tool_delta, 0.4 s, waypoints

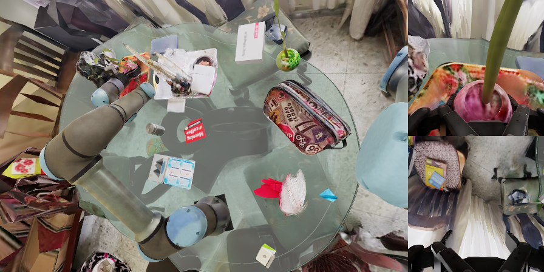R 323 414 540, -14 86 48, -96 0 -28, 88. L -817 817 543, -5 64 76, 100 0 7, 80. Camera 852, -43 89 17, 90 44 0

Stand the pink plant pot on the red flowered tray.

L499500501500500500464
